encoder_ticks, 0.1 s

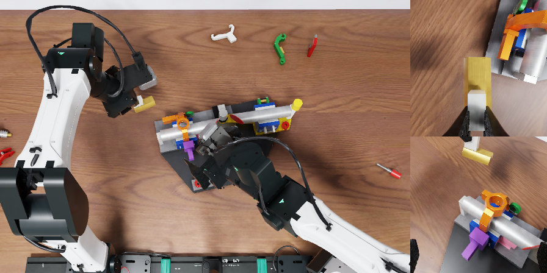R joints 45 72 36 7 -3 -1, 266 28 172, 58 65 -49, 74 -67 0, 94. L joints 1 107 92 -67 21 60, 386 195 158, 16 -34 -93, -88 -47 2, 12. Camera 41 24 908, 32 0 -95, 0 -100 0
2563,2866,2457,2126,2014,2035,94,2056,3264,3100,1290,2282,2733,12

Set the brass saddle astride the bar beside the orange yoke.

2575,2868,2436,2161,2049,2068,95,2050,3178,2994,1299,2337,2832,0
